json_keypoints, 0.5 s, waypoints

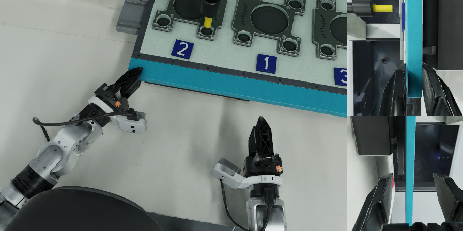R 319 -161 115, 98 19 -2, 2 1 100, 45. L 383 86 113, 90 -44 -3, -3 1 -100, 14. Camera 70 -55 682, 39 9 -92, 21 -98 0
{"right": {"points": [201.0, -183.8, 116.9, 318.2, -161.0, 82.3, 319.3, -160.6, 147.4]}, "left": {"points": [275.2, 138.9, 116.2, 382.6, 86.5, 95.8, 383.5, 86.3, 129.9]}}

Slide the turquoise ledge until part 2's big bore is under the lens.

{"right": {"points": [247.2, -184.3, 115.4, 364.7, -160.9, 82.0, 365.0, -160.9, 147.7]}, "left": {"points": [268.6, 139.0, 117.0, 376.3, 87.4, 81.9, 377.3, 86.8, 147.8]}}
